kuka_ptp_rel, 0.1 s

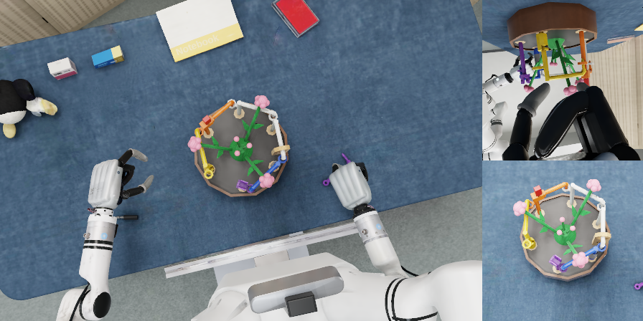R joints -11 -104 -3 -96 -87 76 260, 208 -262 35, 11 -24 -97, 92 40 0, 24, tips -21 101 116, -37 122 138, -30 83 79, -44 83 63, -60 81 54. L joints 6 -80 -34 -99 103 37 -12, 340 240 163, 12 -93 -34, 99 9 10, 35, tips 19 95 124, 41 126 141, 32 81 77, 43 81 61, 56 86 48. Camera 225 42 1008, 10 -2 -99, -24 -97 0

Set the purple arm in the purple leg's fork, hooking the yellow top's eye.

R: PTP_REL {A1 0.19, A2 -1.10, A3 0.43, A4 0.73, A5 0.49, A6 -0.17, A7 -0.43}
R: GRIP(22.6)
L: GRIP(41.6)
